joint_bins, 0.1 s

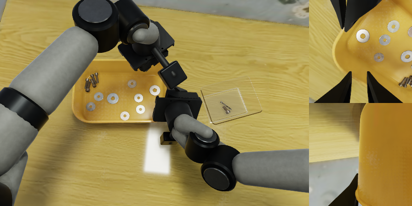R joints -65 20 -111 -90 -76 39 -48, 480 -17 65, 82 6 -57, 3 99 13, 3. L joints -52 18 -50 -67 -34 -24 -80, 526 36 105, -4 -10 -99, -55 83 -6, 21. Camera 269 68 656, 28 -7 -96, -5 -100 6

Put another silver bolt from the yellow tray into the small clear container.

128 128 128 128 128 128 128 0 129 141 130 120 123 113 132 62
